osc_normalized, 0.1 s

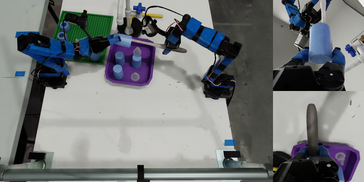R 93 -111 111, 8 16 -98, -100 3 -8, 11. L 92 73 174, 31 -93 18, 78 14 -62, 38. Camera -276 -11 672, 33 0 -94, 6 -100 2

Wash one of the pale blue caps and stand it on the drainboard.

[0.001, -0.015, -0.006, 0.000, 0.000, 0.000, 1.00, 0.007, -0.002, 0.002, 0.000, 0.000, 0.000, 1.00]
